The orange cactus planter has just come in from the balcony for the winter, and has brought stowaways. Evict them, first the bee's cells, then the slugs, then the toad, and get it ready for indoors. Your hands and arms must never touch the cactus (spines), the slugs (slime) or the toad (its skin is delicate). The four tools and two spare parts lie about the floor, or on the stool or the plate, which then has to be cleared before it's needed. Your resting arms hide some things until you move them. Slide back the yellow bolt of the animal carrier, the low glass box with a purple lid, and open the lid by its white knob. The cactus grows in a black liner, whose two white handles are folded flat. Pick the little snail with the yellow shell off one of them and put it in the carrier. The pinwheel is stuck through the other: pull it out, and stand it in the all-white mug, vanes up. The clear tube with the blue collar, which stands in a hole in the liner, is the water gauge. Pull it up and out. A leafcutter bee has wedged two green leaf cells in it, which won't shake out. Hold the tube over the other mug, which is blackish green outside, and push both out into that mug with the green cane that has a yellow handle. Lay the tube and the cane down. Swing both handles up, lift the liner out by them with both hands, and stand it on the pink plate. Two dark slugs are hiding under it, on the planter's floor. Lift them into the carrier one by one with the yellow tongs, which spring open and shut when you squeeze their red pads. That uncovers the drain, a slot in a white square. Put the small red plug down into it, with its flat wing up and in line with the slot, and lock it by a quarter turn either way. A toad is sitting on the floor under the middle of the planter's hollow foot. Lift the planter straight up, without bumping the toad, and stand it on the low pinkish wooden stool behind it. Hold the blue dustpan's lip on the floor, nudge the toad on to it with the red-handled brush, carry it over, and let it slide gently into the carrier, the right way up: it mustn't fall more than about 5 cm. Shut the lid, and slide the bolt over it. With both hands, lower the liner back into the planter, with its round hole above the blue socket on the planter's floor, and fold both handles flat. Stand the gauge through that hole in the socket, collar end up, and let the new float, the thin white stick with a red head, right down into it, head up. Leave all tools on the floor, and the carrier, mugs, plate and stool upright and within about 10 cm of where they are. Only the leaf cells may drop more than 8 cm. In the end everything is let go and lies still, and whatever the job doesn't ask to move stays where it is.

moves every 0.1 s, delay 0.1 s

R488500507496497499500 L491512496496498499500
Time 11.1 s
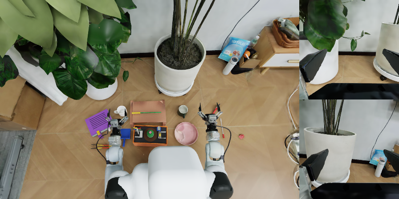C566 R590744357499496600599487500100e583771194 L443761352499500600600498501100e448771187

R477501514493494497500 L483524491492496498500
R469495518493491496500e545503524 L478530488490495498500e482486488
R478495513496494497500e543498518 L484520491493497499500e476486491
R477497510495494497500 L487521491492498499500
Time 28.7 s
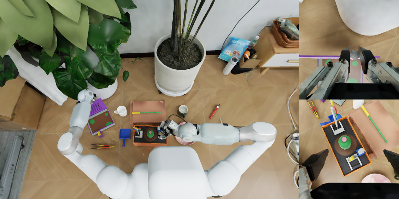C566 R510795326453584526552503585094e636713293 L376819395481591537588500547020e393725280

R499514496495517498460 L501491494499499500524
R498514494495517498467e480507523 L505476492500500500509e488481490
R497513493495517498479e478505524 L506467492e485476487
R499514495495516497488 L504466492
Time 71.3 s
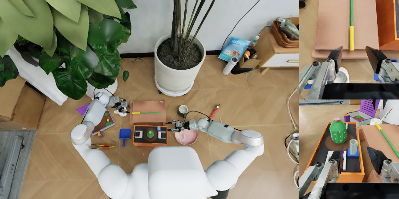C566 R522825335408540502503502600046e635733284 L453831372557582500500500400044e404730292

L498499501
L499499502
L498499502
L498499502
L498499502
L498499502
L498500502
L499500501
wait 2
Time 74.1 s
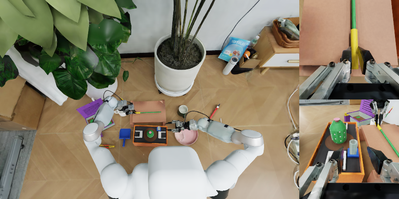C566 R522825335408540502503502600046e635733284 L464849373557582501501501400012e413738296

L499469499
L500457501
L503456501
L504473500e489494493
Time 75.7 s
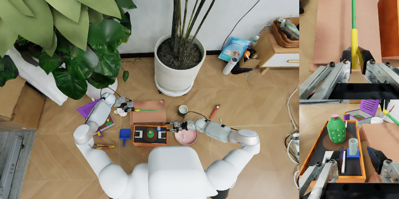C566 R516830335408540502503502600046e631738286 L464833373557582501500501400012e406733293

R482518501e487521500
R481513499e488520498
R484507501
R492502502
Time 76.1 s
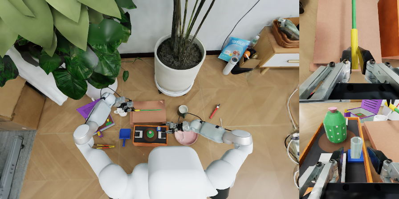C566 R510835335408540502503502600046e627743287 L464833373557582501500501400012e406733293

R496501501
R499500501500500500460
R499500501500500500460
R499500501500500500464
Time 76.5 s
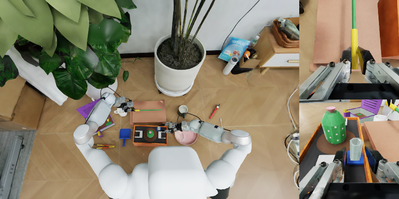C566 R510836335408540502503502600022e627744287 L464833373557582501500501400012e406733293

R499499500500500500480
R499499500500500500479
R499499500500500500479
R499487500
R499474500
R498461501
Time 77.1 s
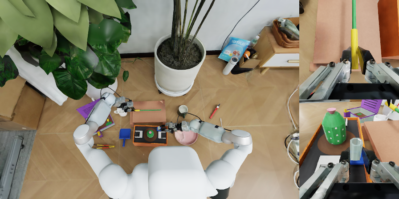C566 R510832335409541502503503600022e629742286 L464833373557582501500501400012e406733293

R497455502e518483489
R496450502e518483487
R496448501
R496449500
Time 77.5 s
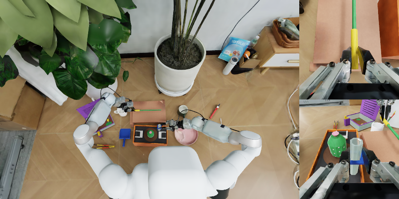C566 R510816335409541502504503600022e635734283 L464833373557582501500501400012e406733293

R496449500
R496467499
R497485499
R498497498
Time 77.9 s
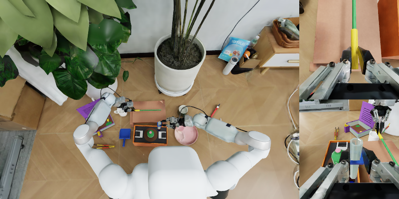C566 R510803336409541502503502600022e639729281 L464833373557582501500501400012e406733293

R499499499
R498498499
R498499499
R498499499
R499498499
R499498499
R498498499
R498498499
R498498499
R498498499
R498498499
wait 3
R509500512500503497490 L505493503504503501490
R518500524499505494490 L510486507508505502490
R524499533498507492490 L516480509510507503490
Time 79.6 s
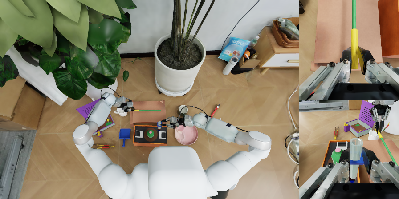C566 R512803339410544504507503600022e640727281 L464832374556583503498506400012e405732292

R517498525499505495490 L513485506507506502490
R517499524499504495490 L513485505507506501490
R521502527498505492490 L511484507509506503490
R525499535499507491490 L515480509510507503490
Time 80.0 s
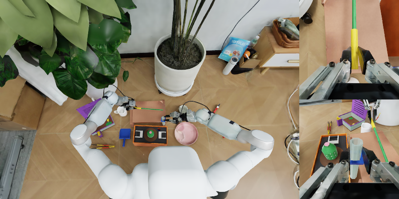C566 R519804349415553509514505599022e641725281 L468826377553585509489517402012e403729292

R517497524500505495490e501499499 L513485506507506501490
R517499524499505495490e500501499 L512486505507506501490
R521502527498506493490 L511484507509506503490
R524500534499507492490 L516479509510507503490
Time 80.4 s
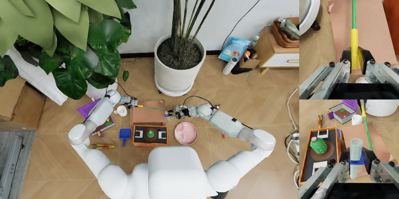C566 R526804359422560514522506597022e641723282 L472820380551585514480527406012e402726292

R516498524499505495490 L513485505507505502490
R516500523499504494490 L511486505507505502490
R520503527498505492490 L511485507509507502490
R524501534499507492490 L515480509510508502490
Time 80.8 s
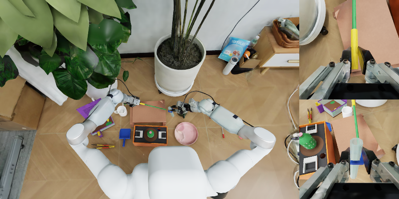C566 R533805369429568517529506596022e640722285 L477814383549585520472537411012e401724292

R517500523499505495490 L511486505507505502490
R517504523499505494490 L511485505507505502490e499500499
R520509527498506493490 L512484507509506503490e500500500
R524511532498507492490e490505512 L517479509510507502490
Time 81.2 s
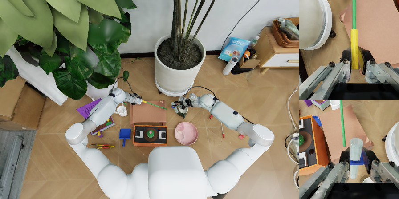C566 R539807379436574521536505593022e637721288 L480808386547584526463545419012e401722292

R518508522499505494490e493505508 L513486505507505501490
R515510521499504495490 L512485506507505501490
R518517523498505493490 L513483507509507502490
R523520528498507491490 L516479508510508503490
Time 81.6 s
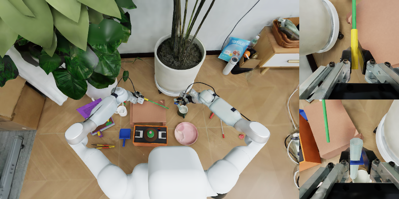C566 R546812388445580523542504590022e634723293 L484802389547583531456553428012e401721293

R516514520499505494490 L512486505507505502490
R509521511500503497490 L513486505507505502490
R507531506 L514484506509507503490
R507541503499501498490 L518479508511508502490
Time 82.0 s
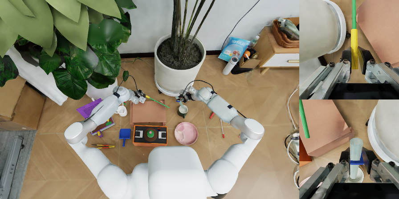C566 R549820394450583525546502589022e630725296 L488797393546581537448558438012e401719293

R507529502 L514485504507506501490
R505512502 L516482506508507502490
R504502502 L520475511513510504490
R503501502 L518480507510508502490
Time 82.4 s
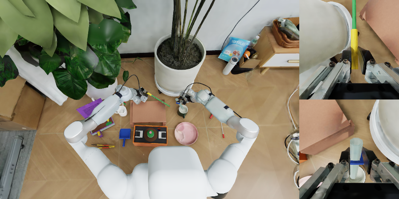C566 R550827394451584524547502588022e627728298 L493789397547577544439564452012e402718295

R502501501 L517481506510508503490e503500503
R502501501 L519477510513510504490
R502501501 L519480506509507501490
R502501501 L518480506509507502490
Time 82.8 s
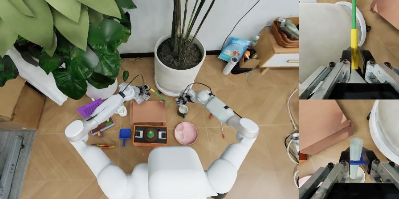C566 R551827394451584524547502588022e627728298 L499782400549572549433567468012e403717296

R502501501 L519474511514509504490
R502501501 L517479507510507502490
L517481505509508502490
L519477510513510504490
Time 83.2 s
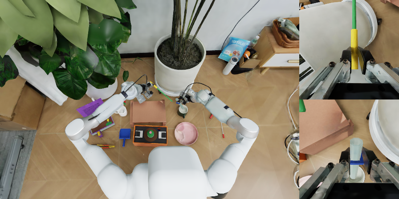C566 R551827395451584524547502588022e627728298 L503774404550567554427567486012e404715298

L516481508509507503490
L516481507509507503490
L518476511513509504490
L515481507510507502490e505500504
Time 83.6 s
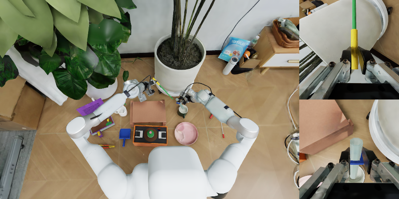C566 R551827395451584524547502588022e627728298 L510765408554560559423563506012e406713300

L515481508510507502490e505501504
L518477510513510504490
L515482507509507502490
L516497505508505502490
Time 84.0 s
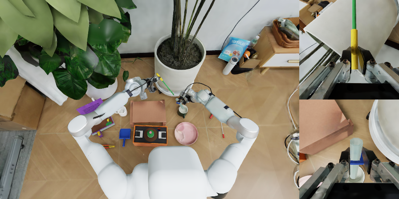C566 R551827395451584524547502588022e627728298 L515757411558554561422558522012e409713302

L520510505510507503490
L519520499505505502490
L509523498
Re500495502 L505519497
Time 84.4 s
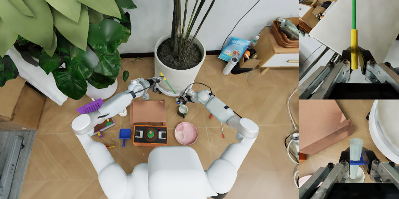C566 R551827395451584524547502588022e627728298 L520762413559551563421554531012e411714304

Re500495503 L506516497
L506513497
L505510498
L504508498
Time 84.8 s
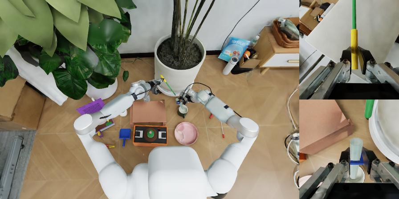C566 R551827395452584524547502588022e627727298 L522767412559551563421554531012e412717304

L504508498
L505508498
L505508498
L504505498e502507499
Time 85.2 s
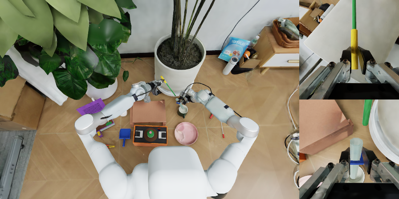C566 R551827395452584524547502588022e627727298 L522770412559551563421554531012e413718304

L503503498e501506499
L503500499
L503499500
L503499499
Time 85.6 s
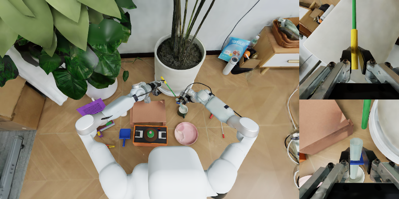C566 R551827395451584524547502588022e627727298 L523771411559551563421554531012e413720304

L502499499
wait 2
L503502498
L504504497499502500490
L505505497
L504506498499501501490
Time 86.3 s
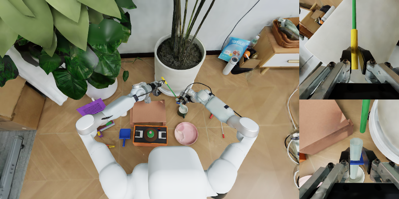C566 R551827395451584524547502588022e627727298 L524772411560551561422554532012e413720304

L504507497498501501490
L504506497
L502505499
L503506498
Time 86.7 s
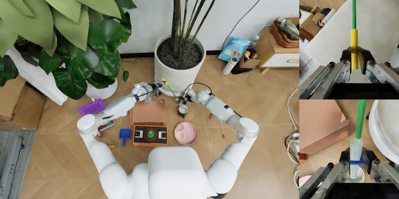C566 R551827395451584524547502588022e627727298 L525774410561553560422554532012e414720305

L504508497
L504508497
L503507498
L503507498
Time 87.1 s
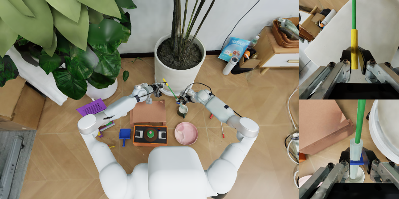C566 R551827395451584524547502588022e627727298 L526776409561553560422554532012e415721305

L504507498
L504507498
L502505499
L500503500
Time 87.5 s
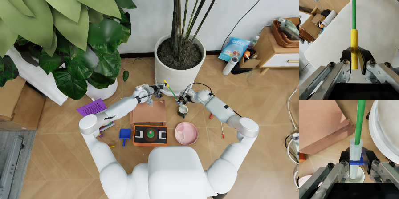C566 R551827395451584524547502588022e627727298 L527778408560553560422554532012e416722305

hold
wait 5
L505508497
L509515495
L512521492
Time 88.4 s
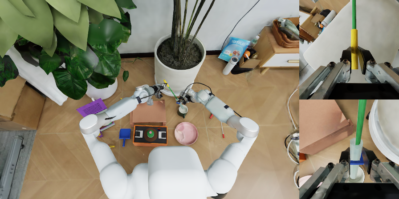C566 R551827395452584525547502588022e627727298 L529781408560553560422554532012e417723306

L511521493
L511521493
L511521493
L511521493
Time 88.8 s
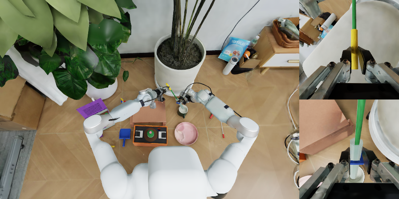C566 R551827395452584525547502588022e627727298 L534789405560553560422554532012e420727306

L510520493
L510520493
L511521493
L511522493
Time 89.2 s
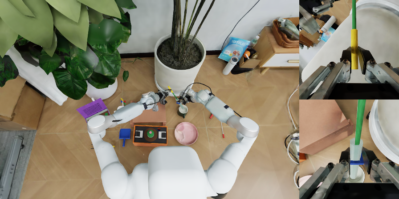C566 R551827395452584524547502588022e627727298 L538796403560552560422554532012e424732307

L511522493
L510522493
L511521493
L510520493
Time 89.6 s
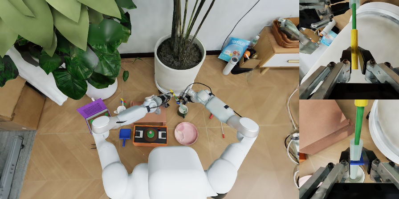C566 R551827395452584524547502588022e627727298 L543805400560553560422554532012e427736307

L510521493
L499501500e499505497
L487480507e488495497
L484472510
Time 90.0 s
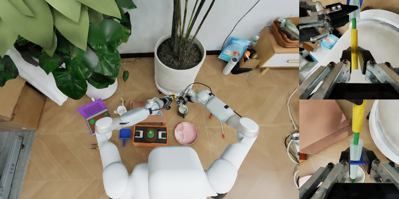C566 R551827395451584524547502588022e627727298 L543806399560553559422554532012e428737307

L485470510
L485468509
L485470511
L485469511
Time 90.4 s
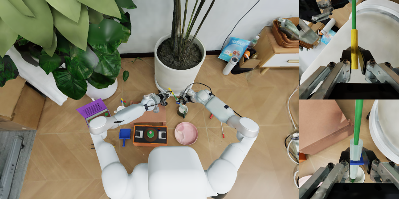C566 R551827395451584524547502588022e627727298 L537796403560553560422554532012e423732306

L483469509
L484470510
L485470510
L484468509
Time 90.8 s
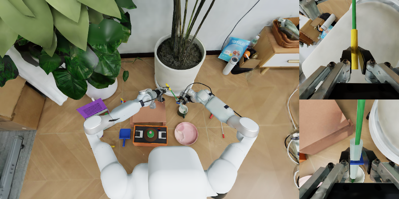C566 R551827395451584524547502588022e627727299 L532786406561553559422554532012e418727305

L484469511
Re500495502 L485470511
Re500495502 L484469509
L480464512e490490496
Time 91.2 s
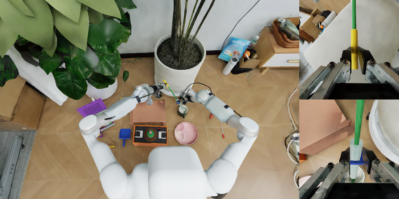C566 R551827395452584525547501588022e627726299 L525775409561553559422554532012e415723305

L487475509e494496497
R499488500 L492469506
R499475500 L492460504
R499466501 L490446507
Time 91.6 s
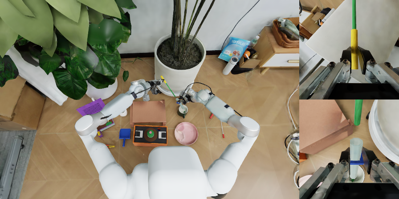C566 R552823395452584525548501588022e628724299 L521763412560554559422554531012e412719304

R498465500 L490446507
R498479499 L494467504
R497492499 L497485502
R498500498
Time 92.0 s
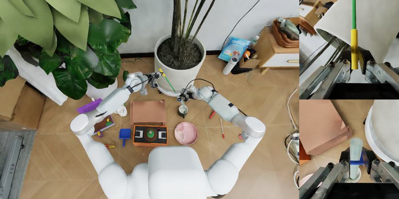C566 R551814395452584525547501588022e631720297 L519750414561552560422554532012e411713304

R499501498
R499501498
R499501498
R499501498
R499501498
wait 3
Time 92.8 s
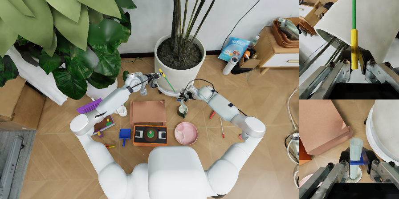C566 R551815395452584525547501588022e631720298 L518750413560553560422554532012e408714302

hold
R508507497500496496490 L486500495501496495490
R516513494501491492490 L472499490502492490490
R518513497501491492490 L471502488502493491490
R518512498501491492490 L476501486503493491490
R520514497502490491490 L473498485504492489490
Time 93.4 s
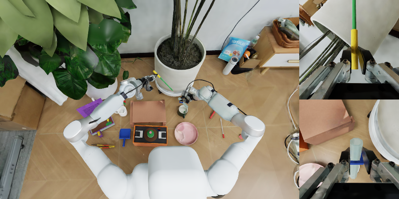C566 R557820392458589519535496594022e630718299 L507749410559542569426562525012e400717293

R518512497502492493490 L474501486502493490490
R518513497501491492490 L474501487502493490490
R520514496501490491490 L472498486503491489490
R517512497502491492490 L472502487502492491490e485512470
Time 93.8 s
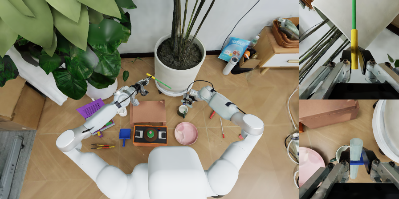C566 R563827389466593516521491597022e629717300 L494749405555531578433572519012e393721281

R518512497502491492490 L475501486503493490490e487511471
R519514496501490491490 L471498487504491488490
R518512497501491492490 L472502488502492491490
R518512497501491492490 L474501487502493491490
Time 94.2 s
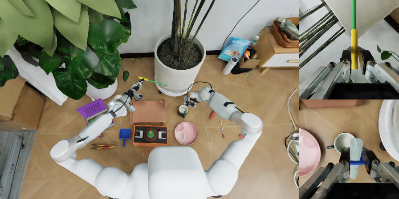C566 R570833386475596513506488599022e628716302 L483750399550520584442580515012e387723269

R520514496502490491490 L470498487504491489490
R517513496501491493490e499503500 L472502489503492490490
R517513496501491493490 L474503487502493490490
R519514496502490491490 L469499487503491489490
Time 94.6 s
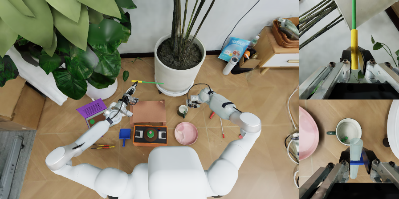C566 R577838384483598512491486599022e627717303 L471749395542508590453587514012e384723260

R517513496501491492490 L472501489502492491490
R516513495501491493490 L474502488502493491490
R518513497502490491490 L469499487504491489490
R518513496502491492490 L471502488503492491490e497504482
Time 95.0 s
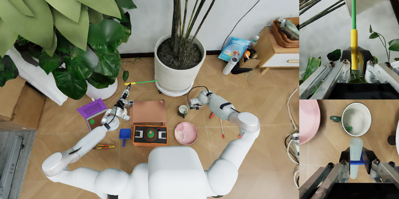C566 R585845381494599513476486596022e626717303 L458749390530499595465593513012e382722253

R515512496501490493490 L473503487502492491490e498505482
R517514496501489491490 L468500486503491489490
R517513497501491492490 L473501487503492491490
R517513496502491492490 L474503485503492491490
